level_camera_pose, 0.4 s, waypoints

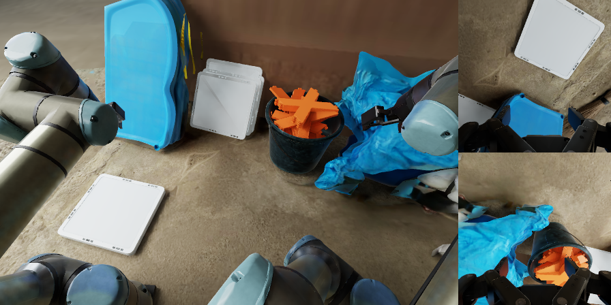R 395 435 480, 2 88 47, -100 0 4, 88. L -368 497 549, -3 93 36, -98 4 -18, 88. Camera 853, 0 74 67, 100 0 0
R599609370502588547400500504088 L408624387497593536402504482088

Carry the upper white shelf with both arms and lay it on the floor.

L374666392494599513434506425088
